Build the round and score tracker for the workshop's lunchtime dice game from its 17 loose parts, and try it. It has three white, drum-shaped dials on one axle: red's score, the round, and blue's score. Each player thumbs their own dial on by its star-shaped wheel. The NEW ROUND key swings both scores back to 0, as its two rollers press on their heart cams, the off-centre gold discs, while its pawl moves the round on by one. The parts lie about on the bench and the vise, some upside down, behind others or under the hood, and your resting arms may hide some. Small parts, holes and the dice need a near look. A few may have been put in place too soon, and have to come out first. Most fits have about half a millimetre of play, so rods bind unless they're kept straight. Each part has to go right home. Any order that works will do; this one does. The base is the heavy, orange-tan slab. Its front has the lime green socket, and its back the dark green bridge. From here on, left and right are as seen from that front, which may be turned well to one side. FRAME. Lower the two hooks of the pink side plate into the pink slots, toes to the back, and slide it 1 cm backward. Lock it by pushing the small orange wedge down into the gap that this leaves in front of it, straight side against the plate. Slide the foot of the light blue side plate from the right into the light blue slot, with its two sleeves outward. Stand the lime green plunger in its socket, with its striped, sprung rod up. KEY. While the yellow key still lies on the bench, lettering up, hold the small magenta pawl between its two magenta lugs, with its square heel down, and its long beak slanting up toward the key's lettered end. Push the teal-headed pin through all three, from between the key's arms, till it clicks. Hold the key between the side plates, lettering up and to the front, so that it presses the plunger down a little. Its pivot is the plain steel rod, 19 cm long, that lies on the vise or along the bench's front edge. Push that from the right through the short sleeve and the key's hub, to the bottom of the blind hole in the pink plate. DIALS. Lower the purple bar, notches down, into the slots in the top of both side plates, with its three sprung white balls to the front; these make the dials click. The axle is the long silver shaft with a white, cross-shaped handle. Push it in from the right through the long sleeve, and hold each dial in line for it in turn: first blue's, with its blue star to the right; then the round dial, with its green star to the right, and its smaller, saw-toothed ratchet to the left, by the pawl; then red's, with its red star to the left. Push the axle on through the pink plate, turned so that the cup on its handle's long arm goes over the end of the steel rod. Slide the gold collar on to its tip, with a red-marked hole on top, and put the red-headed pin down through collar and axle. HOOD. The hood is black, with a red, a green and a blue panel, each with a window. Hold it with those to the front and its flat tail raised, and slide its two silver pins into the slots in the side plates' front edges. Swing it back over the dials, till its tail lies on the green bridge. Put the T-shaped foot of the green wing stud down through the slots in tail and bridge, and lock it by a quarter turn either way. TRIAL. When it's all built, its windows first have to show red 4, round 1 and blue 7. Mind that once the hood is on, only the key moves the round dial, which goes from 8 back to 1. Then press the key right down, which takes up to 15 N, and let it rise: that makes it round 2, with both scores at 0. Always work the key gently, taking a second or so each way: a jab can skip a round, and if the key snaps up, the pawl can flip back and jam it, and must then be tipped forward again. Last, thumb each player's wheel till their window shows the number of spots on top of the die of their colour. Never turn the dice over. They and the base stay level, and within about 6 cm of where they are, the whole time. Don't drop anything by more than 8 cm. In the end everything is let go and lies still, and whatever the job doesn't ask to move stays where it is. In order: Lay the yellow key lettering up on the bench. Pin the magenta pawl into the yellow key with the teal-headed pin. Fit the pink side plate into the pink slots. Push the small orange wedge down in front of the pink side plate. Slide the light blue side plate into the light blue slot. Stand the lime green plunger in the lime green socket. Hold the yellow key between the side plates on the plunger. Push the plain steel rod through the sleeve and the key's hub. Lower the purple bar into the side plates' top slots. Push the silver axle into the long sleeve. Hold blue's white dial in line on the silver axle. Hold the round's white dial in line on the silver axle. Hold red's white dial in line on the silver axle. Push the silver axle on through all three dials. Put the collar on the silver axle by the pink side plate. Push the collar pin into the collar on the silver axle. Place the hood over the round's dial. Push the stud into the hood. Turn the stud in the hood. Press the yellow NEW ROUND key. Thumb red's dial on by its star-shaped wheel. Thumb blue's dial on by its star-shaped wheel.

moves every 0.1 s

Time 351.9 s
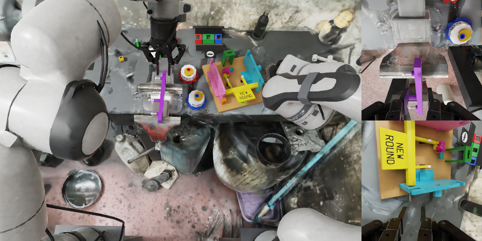C567 R586704374487584553478445581024e598573263 L487679363498588452600499493033e445592289

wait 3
L499504496
L498508494
L498513491
L498516490
L499518490
L499518491
